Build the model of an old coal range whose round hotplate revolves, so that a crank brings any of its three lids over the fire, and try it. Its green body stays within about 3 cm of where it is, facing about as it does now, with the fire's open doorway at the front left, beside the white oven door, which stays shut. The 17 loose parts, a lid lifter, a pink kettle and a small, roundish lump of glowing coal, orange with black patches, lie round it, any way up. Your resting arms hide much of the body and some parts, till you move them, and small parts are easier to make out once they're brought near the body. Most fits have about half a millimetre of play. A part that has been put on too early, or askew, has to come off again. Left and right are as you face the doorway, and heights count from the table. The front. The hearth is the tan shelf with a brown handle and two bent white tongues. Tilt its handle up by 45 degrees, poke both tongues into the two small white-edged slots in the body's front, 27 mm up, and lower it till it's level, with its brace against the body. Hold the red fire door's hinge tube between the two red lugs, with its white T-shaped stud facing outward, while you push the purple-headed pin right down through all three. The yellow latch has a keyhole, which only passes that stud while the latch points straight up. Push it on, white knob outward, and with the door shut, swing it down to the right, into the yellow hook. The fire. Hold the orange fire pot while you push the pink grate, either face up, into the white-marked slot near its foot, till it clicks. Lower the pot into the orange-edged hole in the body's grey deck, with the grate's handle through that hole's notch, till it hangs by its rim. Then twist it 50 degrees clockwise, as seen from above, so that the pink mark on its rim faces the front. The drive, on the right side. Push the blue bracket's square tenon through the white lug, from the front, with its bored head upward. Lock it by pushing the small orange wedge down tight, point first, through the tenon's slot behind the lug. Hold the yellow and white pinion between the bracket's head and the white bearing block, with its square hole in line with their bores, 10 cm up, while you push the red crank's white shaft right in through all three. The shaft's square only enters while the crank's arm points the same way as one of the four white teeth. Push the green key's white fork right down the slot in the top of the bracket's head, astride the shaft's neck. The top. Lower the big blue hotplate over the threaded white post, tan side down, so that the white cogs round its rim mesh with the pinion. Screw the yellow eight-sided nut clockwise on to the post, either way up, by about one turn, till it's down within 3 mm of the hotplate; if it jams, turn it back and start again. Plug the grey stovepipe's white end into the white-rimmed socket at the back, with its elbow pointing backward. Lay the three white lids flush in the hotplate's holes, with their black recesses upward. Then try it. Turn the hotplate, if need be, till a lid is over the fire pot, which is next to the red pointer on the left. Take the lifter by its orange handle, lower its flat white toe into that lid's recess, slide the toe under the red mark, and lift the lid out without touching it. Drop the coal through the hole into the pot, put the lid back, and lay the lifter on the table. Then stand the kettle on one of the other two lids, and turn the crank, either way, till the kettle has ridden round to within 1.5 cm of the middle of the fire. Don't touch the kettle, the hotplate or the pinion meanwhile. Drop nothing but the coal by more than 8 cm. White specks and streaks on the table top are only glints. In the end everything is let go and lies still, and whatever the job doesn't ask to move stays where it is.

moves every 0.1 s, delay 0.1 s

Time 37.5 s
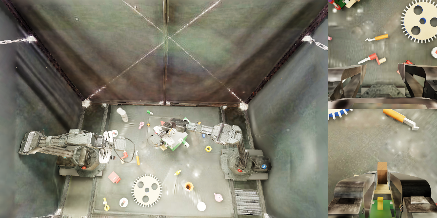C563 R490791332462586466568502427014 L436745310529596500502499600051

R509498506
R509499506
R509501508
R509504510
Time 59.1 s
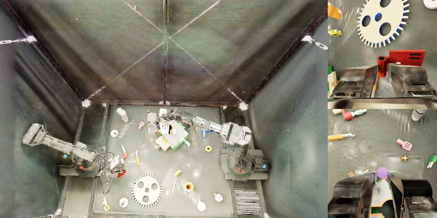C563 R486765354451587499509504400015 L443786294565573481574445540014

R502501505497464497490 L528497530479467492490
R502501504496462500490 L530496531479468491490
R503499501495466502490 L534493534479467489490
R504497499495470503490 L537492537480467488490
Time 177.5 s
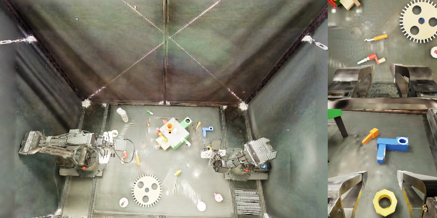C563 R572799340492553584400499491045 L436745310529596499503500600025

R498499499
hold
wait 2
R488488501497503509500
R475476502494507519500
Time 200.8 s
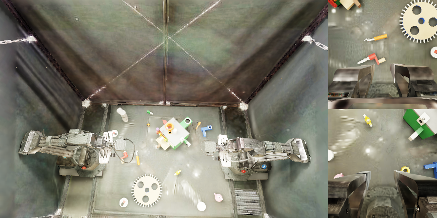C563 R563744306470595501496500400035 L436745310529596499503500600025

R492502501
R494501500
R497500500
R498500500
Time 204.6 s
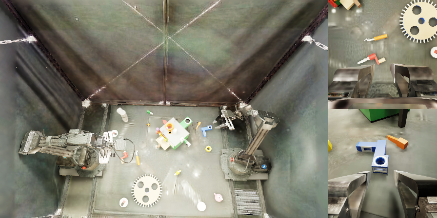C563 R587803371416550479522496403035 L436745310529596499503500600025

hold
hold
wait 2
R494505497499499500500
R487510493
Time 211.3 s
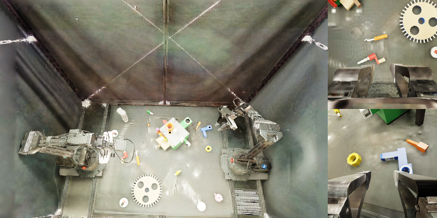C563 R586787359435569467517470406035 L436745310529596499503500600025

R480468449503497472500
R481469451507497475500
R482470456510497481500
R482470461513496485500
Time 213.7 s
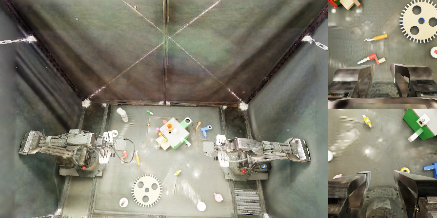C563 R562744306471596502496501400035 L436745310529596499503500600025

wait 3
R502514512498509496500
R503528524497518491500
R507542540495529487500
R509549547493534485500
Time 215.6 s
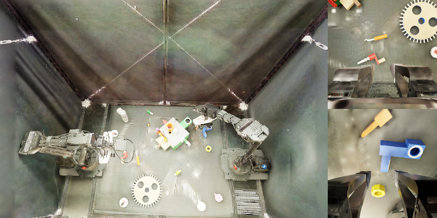C563 R568797361510596473404501471035 L436745310529596499503500600025

R501498501
R501496500
R501496499
R501496500
R501496499
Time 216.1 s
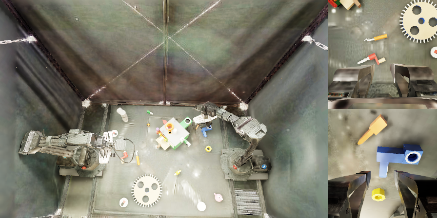C563 R568799363509596472403501474035 L436745310529596499503500600025

R502496500
R501496500
R501498499
hold
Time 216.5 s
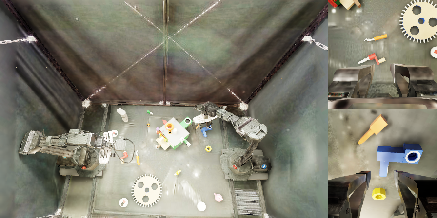C563 R568798363508596472403501474035 L436745310529596499503500600025

hold
hold
hold
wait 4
R502509496499499499500
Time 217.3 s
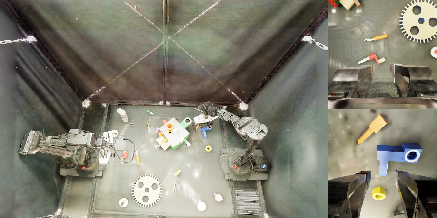C563 R568798363508596472403501475035 L436745310529596499503500600025

R503518492
R503525490
R503529489
R500523492
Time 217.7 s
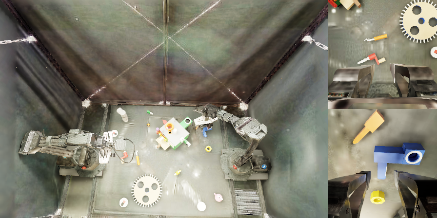C563 R570802361508596472403501475035 L436745310529596499503500600025

R498516495500498500500
R497510497
R498507497
R499506496
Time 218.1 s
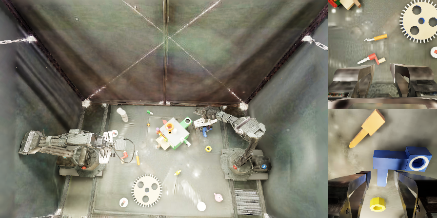C563 R570806360508596474403501475035 L436745310529596499503500600025

R499505496498498499500
R499505496498498499500
R499503497
R499502499
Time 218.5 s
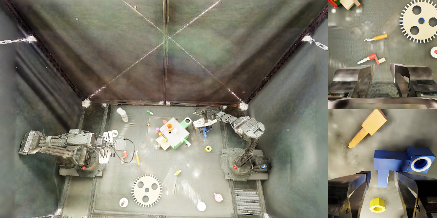C563 R569807360509596473403501475035 L436745310529596499503500600025

hold
hold
R500499500500500500466
R500500501500500500466
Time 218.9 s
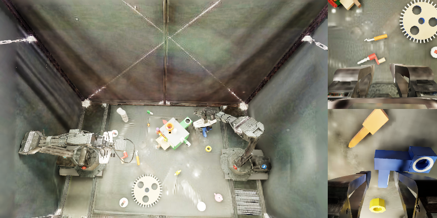C563 R569808359509596472403501474027 L436745310529596499503500600025

R500500501500500500481
R499499501500500500485
R500500501500500500485
R499500501500500501485
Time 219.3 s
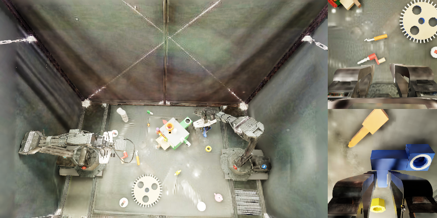C563 R569808359509596472403502474016 L436745310529596499503500600025

hold
hold
hold
hold
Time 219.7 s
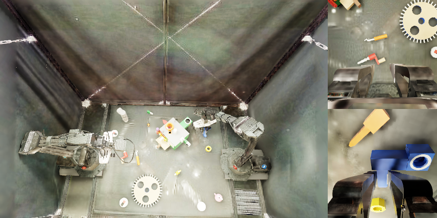C563 R569808359509596472404501473016 L436745310529596499503500600025

R500500501500500500523
R500499501501500500523
R500499500500500500518
hold
hold
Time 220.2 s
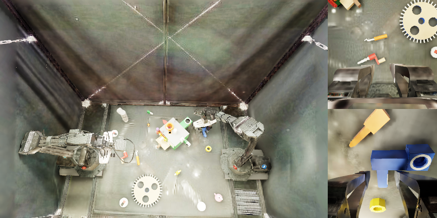C563 R569808359509596472404501473037 L436745310529596499503500600025

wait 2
R498494503501500500500
R497488506502500501500
R496476509
R496465511
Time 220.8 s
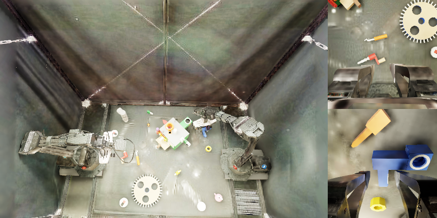C563 R569806360509596472404501473037 L436745310529596499503500600025

R498461511
R499462510500501500500
R500475506
R500487503
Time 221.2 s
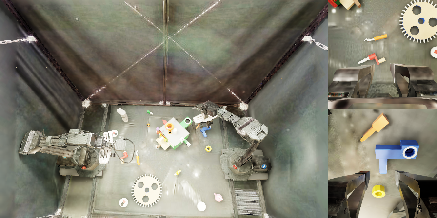C563 R568795363509596472404501473037 L436745310529596499503500600025

R500494502
R499495502
R500496502
R500496501
R500497501
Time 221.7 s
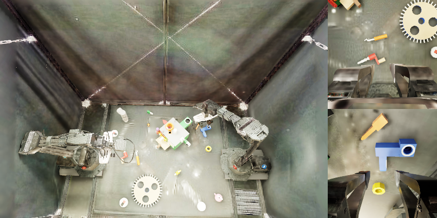C563 R568793363509595472404501473037 L436745310529596499503500600025

R500498501
hold
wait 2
R502500501503509498509
R505500501505518496509
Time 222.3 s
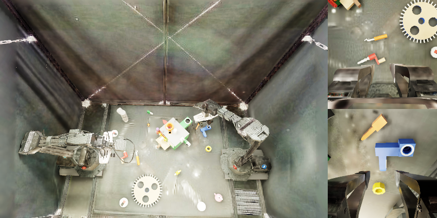C563 R568792364508596473403501475039 L436745310529596499503500600025

R509503501507527495505
R512506501507533494500
R514508502507536494500
R513508501507536494500
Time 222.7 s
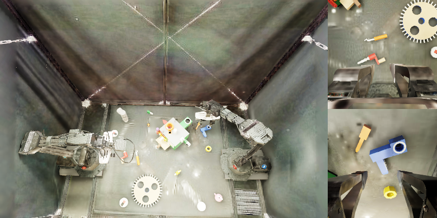C563 R570792366505598480401508512046 L436745310529596499503500600025

R513509501507536495500
R513509501507535496500
R514509501507536497500
R514510501506536497500
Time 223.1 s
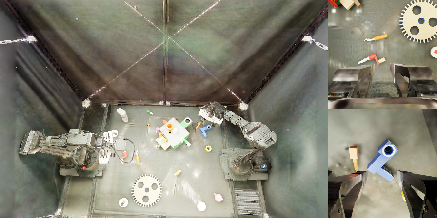C563 R573793368502599489418508557046 L436745310529596499503500600025

R514510501506536498500
R514510500505536498500
R512510500504532499500
R511511501503527499500
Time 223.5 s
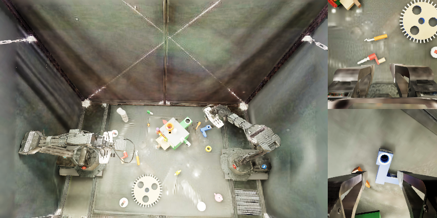C563 R577795370500600497454502589046 L436745310529596499503500600025

R508510499501515499500
R506508496499506499500
R505507494
R504507494
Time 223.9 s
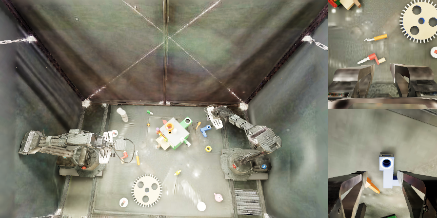C563 R579796371499600501471499596046 L436745310529596499503500600025

R503507494
R503507494
R503505496
R502504497
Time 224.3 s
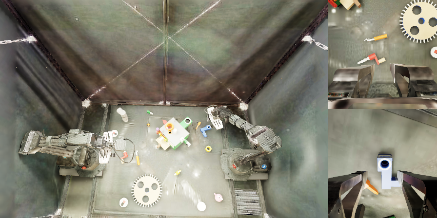C563 R579796371499600500472500596046 L436745310529596499503500600025

R501503498
R501503499
R501502500
hold
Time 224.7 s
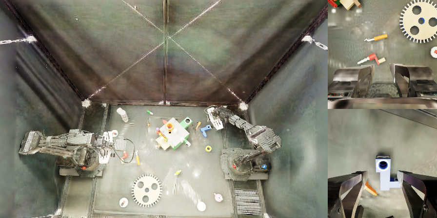C563 R579797370500600499472501596046 L436745310529596499503500600025

hold
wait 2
R501510498500499499500
R502519496499499499500
R502526497
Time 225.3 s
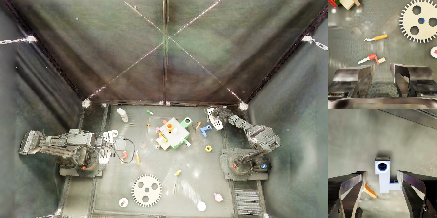C563 R580799370500600499472501596046 L436745310529596499503500600025

R501527498
R499520501
R497511503501500501500
R497504502
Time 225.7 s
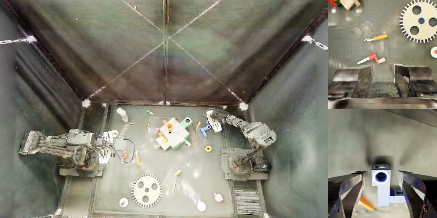C563 R580807370501600498472502596046 L436745310529596499503500600025

R498502501
hold
hold
hold
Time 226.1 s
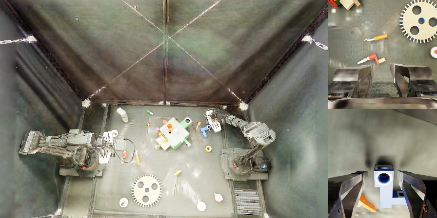C563 R580808370500600499472501596046 L436745310529596499503500600025

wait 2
R500500499500500500460
R500500499500500500460
R500500500500500500469
R500500500500500500473
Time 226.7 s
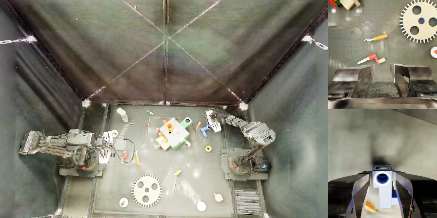C563 R580808370500600499472501596028 L436745310529596499503500600025

R500499500501500500473
R500500500500500500473
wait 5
R499488502501500500490
R498477503502500501490
R493463498505497503490
R489455493508495505490
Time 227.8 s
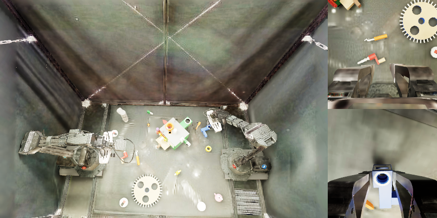C563 R580804369500600499471501596028 L436745310529596499503500600025

R475455480511488507490
R464459468511481508490
R455469461511476509490
R454478459510475510490
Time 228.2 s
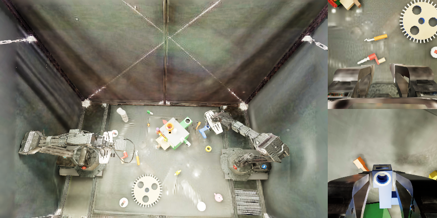C563 R571790362492599511458487590028 L436745310529596499503500600025

R460486466513476517490
R466490472516477523490
R471492478520479525490
R471493479523480525490
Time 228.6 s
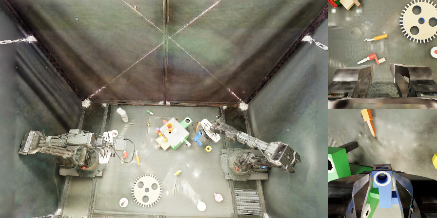C563 R558785350467592521439462569028 L436745310529596499503500600025

R469495477526479522490
R469495476527479520490
R469499474530477514490
R471501476529479509490
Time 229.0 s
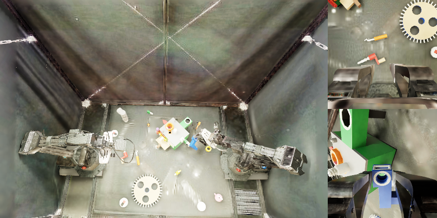C563 R548784342438571534438429534028 L436745310529596499503500600025

R482504485521488503490
R482503486523491500490
R479503484528490499490
R473500479534488498490
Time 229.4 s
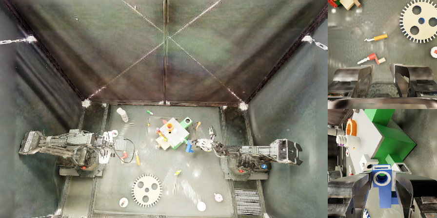C563 R540784335427556540438421497028 L436745310529596499503500600025

R471497478537489497490
R472497480539492495490
R472496481540495495490
R475497482540498494490
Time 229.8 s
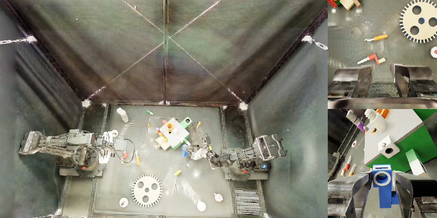C563 R531785328424540552437437455028 L436745310529596499503500600025

R477498482540500494490
R483499487540504494490
R489500492539507493490
R499497500534509494490
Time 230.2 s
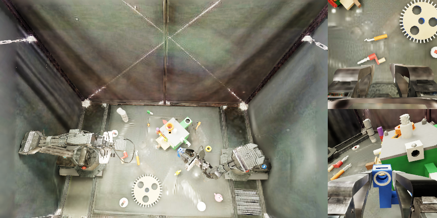C563 R524785323427518566432473432028 L436745310529596499503500600025

R505495505529510495490
R505495505517507498490
R502497501508503500490
R500498499
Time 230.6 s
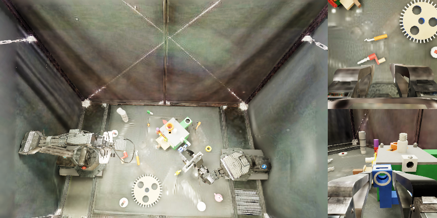C563 R525785324434501575425498434028 L436745310529596499503500600025

R499497498
R499497498
R499497498
R499498498
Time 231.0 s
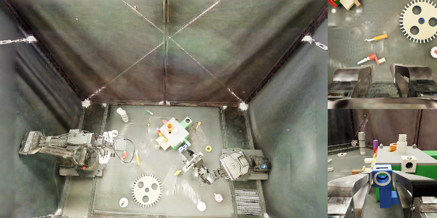C563 R525784324435500576424499435028 L436745310529596499503500600025

R499499499
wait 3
R502500501
R503500501
R503500501499500500490
R504500501498501500490
R504500502
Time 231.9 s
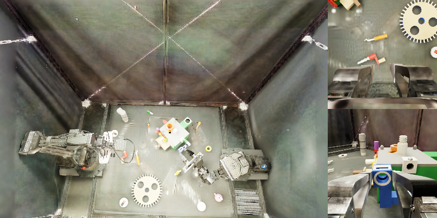C563 R525784324435499576424499435028 L436745310529596499503500600025

R504500502
R503499502
R504499502
R504499503
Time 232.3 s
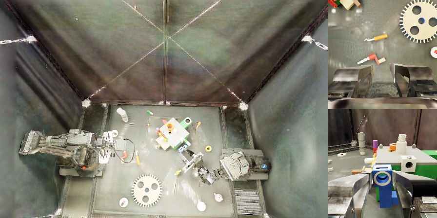C563 R525785324435500576424499435028 L436745310529596499503500600025

R505499503
R505499503
R505499504
R504498504
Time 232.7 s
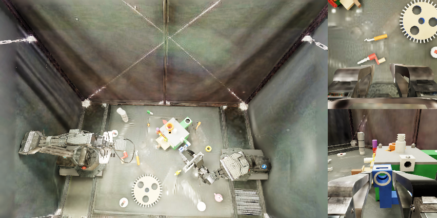C563 R526785324435500576424499435028 L436745310529596499503500600025

R505498504
R504497504
R503497504499500502490
R503497504
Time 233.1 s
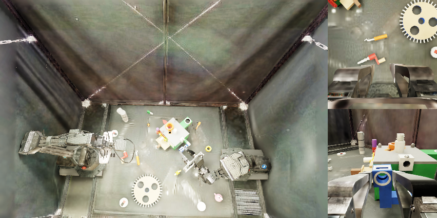C563 R526785324435500576424499435028 L436745310529596499503500600025

R503497504
R504498504
R503498503
R501498502
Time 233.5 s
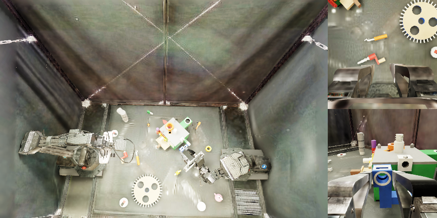C563 R527785325435500576424498435028 L436745310529596499503500600025

hold
hold
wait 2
R504499503
R508498506
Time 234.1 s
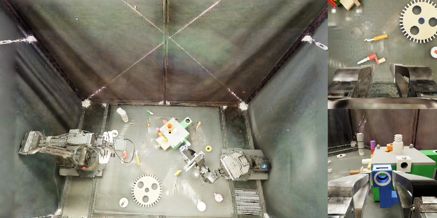C563 R527784325435500576424497435028 L436745310529596499503500600025

R511499510
R512499511
R514500513
R514501512
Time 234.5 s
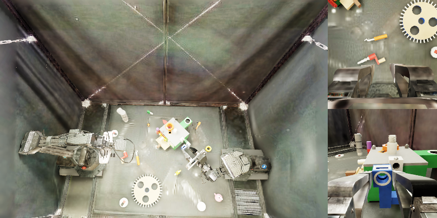C563 R531784328434500576425496435028 L436745310529596499503500600025

R512501511
R510502509
R507502507
R504502504
